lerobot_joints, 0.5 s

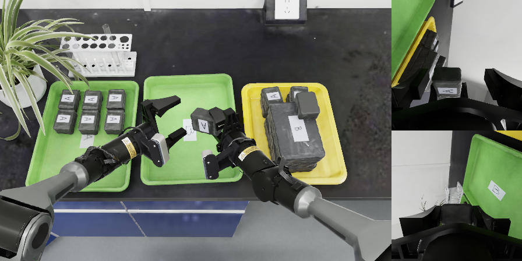R joints 40 92 -47 26 -19 -107, 371 -32 202, 80 47 -37, -35 -13 -93, 53. L joints -16 100 -43 47 -51 41, 386 62 203, 63 -76 -15, 36 12 92, 84. Camera -25 6 896, 48 1 -88, 2 -100 -1
{"right_j1.pos": 40.0, "right_j2.pos": 92.4, "right_j3.pos": -47.5, "right_j4.pos": 25.7, "right_j5.pos": -18.6, "right_j6.pos": -106.6, "right_grip.pos": 61, "left_j1.pos": -15.6, "left_j2.pos": 99.5, "left_j3.pos": -43.3, "left_j4.pos": 47.0, "left_j5.pos": -50.9, "left_j6.pos": 40.7, "left_grip.pos": 98}

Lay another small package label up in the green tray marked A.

{"right_j1.pos": 39.9, "right_j2.pos": 92.4, "right_j3.pos": -47.1, "right_j4.pos": 26.0, "right_j5.pos": -23.4, "right_j6.pos": -106.3, "right_grip.pos": 13, "left_j1.pos": -16.3, "left_j2.pos": 101.1, "left_j3.pos": -44.2, "left_j4.pos": 49.8, "left_j5.pos": -56.4, "left_j6.pos": 42.9, "left_grip.pos": 99}
